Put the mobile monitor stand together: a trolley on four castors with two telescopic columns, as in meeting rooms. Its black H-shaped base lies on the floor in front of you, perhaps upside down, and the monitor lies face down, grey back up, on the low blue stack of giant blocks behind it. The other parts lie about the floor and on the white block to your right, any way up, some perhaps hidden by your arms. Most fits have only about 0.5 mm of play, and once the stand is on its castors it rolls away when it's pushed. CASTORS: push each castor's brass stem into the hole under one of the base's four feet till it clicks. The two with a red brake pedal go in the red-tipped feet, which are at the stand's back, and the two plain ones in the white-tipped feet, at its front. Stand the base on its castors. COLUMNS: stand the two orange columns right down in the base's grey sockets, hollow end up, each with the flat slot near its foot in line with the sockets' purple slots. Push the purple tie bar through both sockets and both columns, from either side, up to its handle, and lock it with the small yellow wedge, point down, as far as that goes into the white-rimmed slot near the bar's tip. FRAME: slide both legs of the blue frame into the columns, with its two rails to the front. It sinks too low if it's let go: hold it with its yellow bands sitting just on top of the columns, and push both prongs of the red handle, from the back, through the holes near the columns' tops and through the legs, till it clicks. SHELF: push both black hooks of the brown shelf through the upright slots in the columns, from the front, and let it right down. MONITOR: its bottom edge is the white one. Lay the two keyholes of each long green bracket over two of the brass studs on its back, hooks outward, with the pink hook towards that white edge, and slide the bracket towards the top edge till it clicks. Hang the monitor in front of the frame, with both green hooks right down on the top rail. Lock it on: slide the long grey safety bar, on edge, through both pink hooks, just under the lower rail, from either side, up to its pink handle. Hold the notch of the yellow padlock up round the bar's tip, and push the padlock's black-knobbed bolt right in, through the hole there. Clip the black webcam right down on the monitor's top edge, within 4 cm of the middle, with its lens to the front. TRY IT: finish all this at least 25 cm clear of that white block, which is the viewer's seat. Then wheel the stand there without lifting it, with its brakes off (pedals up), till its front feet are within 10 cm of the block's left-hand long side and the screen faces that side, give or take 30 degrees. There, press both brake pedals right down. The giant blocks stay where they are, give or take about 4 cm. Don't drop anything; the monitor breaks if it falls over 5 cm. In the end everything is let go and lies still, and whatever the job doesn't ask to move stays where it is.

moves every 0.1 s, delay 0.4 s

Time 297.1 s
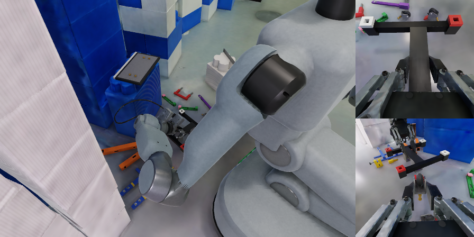C549 R546715438411542480478500598022e671640399 L509727427553571547566500425034e491638312

R488493488499500503490
R487493488499501503490
R486492487499500504490
R489494490499500504490
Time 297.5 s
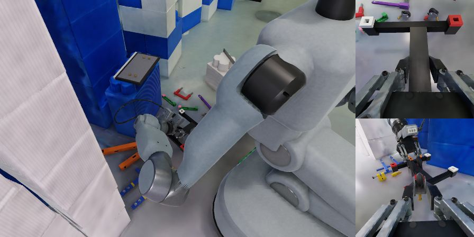C549 R537710430408534480479500598022e668642393 L509727427553571547566500425034e491638312

R491496493
R495497496e502499504
R497501498e502499507
R498504499
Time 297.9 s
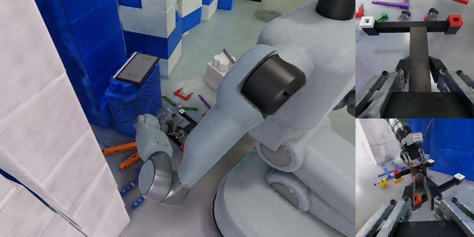C549 R533707425406529481480500598022e667643391 L509727427553571547566500425034e491638312

R497506499500500501490
R497506499
R498507498
R498504500
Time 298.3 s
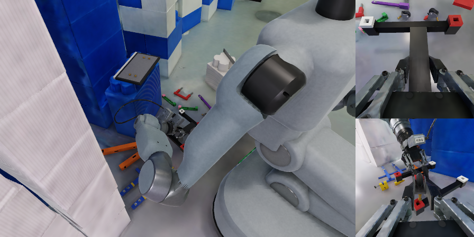C549 R531708424406529481480501598022e666643392 L509727427553571547566500425034e491638312

Re501500507
R499499501e502500507
hold
hold
